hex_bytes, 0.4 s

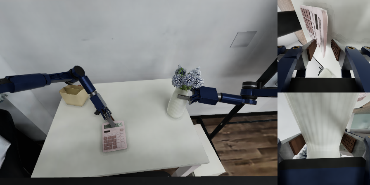R 204 486 473, -98 -1 22, -22 1 -98, 69. L -138 637 371, 53 66 -54, -13 69 72, 37. Base. Camera 678, 0 73 69, 100 0 0

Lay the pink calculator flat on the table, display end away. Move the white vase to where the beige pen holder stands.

8008008008008008003AF8027DF77A80B8048057FF800800800
